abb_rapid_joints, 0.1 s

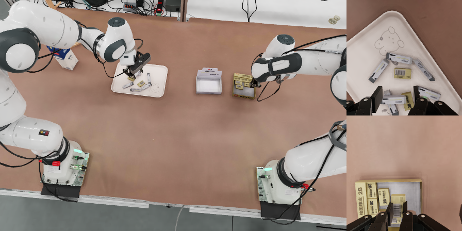R joints 13 8 1 -143 2 152 109, 465 -408 79, 0 2 -100, -100 9 1, 20. L joints -5 16 -26 -131 4 148 95, 460 230 96, -2 -9 -100, -80 60 -4, 53. Camera -210 -8 1085, 41 2 -91, 9 -100 2
T_ROB_R: MoveAbsJ [12.7,7.7,1.1,-143.1,2.2,152.4,108.8], vmax, fine, tool0;
T_ROB_R: g_MoveTo 19.7;
T_ROB_L: MoveAbsJ [-5.4,16.4,-25.7,-130.9,3.6,147.8,94.7], vmax, fine, tool0;
T_ROB_L: g_MoveTo 52.6;

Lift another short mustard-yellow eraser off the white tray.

T_ROB_R: MoveAbsJ [12.7,7.9,1.0,-142.8,2.2,152.3,108.7], vmax, fine, tool0;
T_ROB_R: g_MoveTo 0.0;
T_ROB_L: MoveAbsJ [-9.0,18.4,-23.2,-128.8,10.9,145.6,90.5], vmax, fine, tool0;
T_ROB_L: g_MoveTo 52.5;
